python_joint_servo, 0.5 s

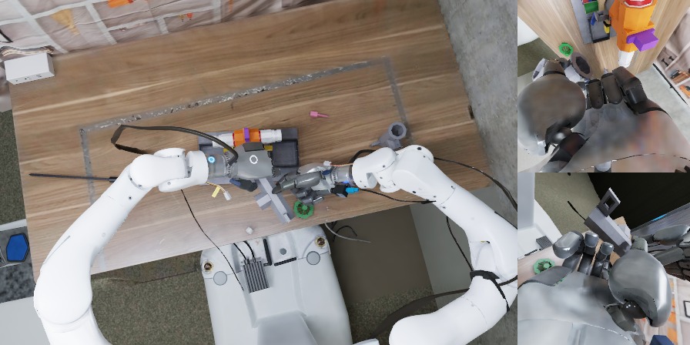R joints -6 -71 -47 -118 102 -63 6, 409 -56 261, -34 94 -11, -16 6 99, 58, tips -57 -125 241, -55 -197 241, -11 -127 172, 11 -127 167, 23 -134 139. L joints -60 38 129 -93 8 -41 6, 451 -22 267, 5 -6 -100, 36 -93 7, 36, tips -74 142 220, -75 192 222, -32 148 127, -13 151 125, 2 166 111. Camera 290 20 1384, 16 -3 -99, -21 -98 0
right.servo_j([-0.099, -1.245, -0.823, -2.066, 1.776, -1.103, 0.108])
right.gripper.move(0.058)
right.move_thumb(-0.057, -0.125, 0.241)
right.move_index(-0.055, -0.197, 0.241)
right.move_middle(-0.011, -0.127, 0.172)
right.move_ring(0.011, -0.127, 0.167)
right.move_little(0.023, -0.134, 0.139)
left.servo_j([-1.048, 0.658, 2.252, -1.624, 0.133, -0.712, 0.105])
left.gripper.move(0.036)
left.move_thumb(-0.074, 0.142, 0.220)
left.move_index(-0.075, 0.192, 0.222)
left.move_middle(-0.032, 0.148, 0.127)
left.move_ring(-0.013, 0.151, 0.125)
left.move_little(0.002, 0.166, 0.111)

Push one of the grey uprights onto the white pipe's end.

right.servo_j([-0.111, -1.239, -0.825, -2.084, 1.801, -1.084, 0.075])
right.gripper.move(0.054)
right.move_thumb(-0.056, -0.127, 0.241)
right.move_index(-0.054, -0.196, 0.241)
left.gripper.move(0.000)
